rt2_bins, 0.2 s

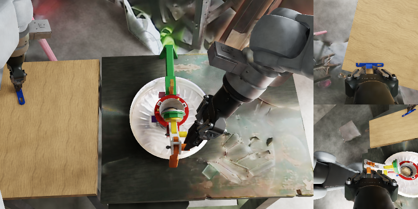R 369 20 202, -35 45 -82, 93 8 -35, 14. L 572 493 19, -12 23 -96, -89 -45 0, 22. Camera 92 60 959, 43 4 -90, 8 -100 0

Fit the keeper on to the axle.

0 128 128 128 128 128 128 255 128 128 128 128 128 128 255
